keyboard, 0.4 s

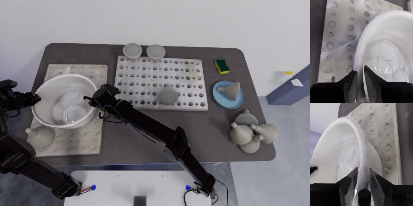R -234 771 383, -61 61 50, 72 69 3, 19. L -504 771 377, 29 80 52, 92 -37 6, 10. Camera 925, 6 90 44, 100 -7 0

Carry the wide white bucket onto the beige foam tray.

R> a2 f17 w1 x19 L> a2 f16 w1 x10
